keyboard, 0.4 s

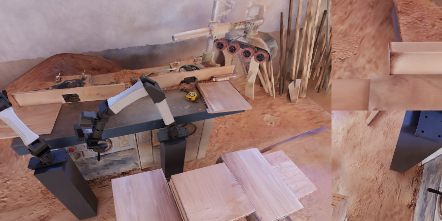R -355 826 589, -43 87 -23, -52 -3 86, 74. L -1070 823 909, -13 66 74, 99 2 15, 73. Camera 927, 0 69 72, 100 0 0

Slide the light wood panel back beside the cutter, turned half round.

R> d6 f2 w18 i1 q2 l1 x1 L> a39 f17 s4 i2 l2 x1
